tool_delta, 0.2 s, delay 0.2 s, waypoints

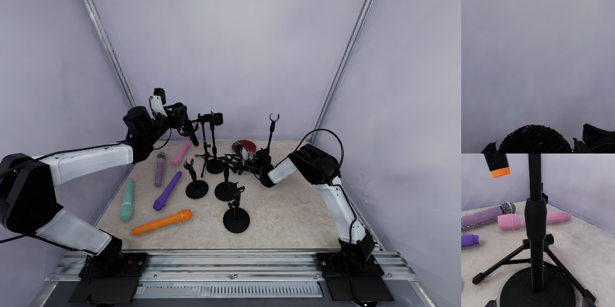R -7 564 611, -87 5 48, 48 -1 88, 57. L -212 277 613, 39 -17 91, 91 -8 -41, 51. Camera 662, 0 65 76, 100 0 0

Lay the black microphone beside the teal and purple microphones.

R501500500501500500501 L645499489499502499460
